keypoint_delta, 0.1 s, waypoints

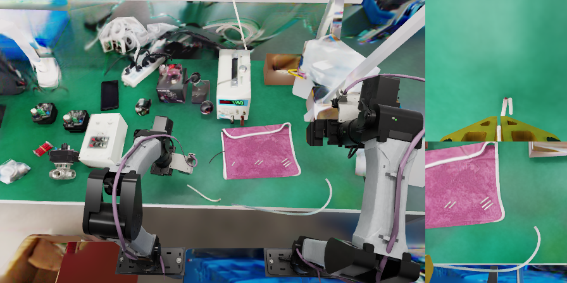R 315 580 359, 0 89 46, 100 1 -2, 94. L -162 833 386, 1 99 14, -13 14 -98, 2. Camera 887, 0 86 51, 100 0 0

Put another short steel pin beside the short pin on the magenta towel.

R500500500495500500504500500 L529497505501499502497501494
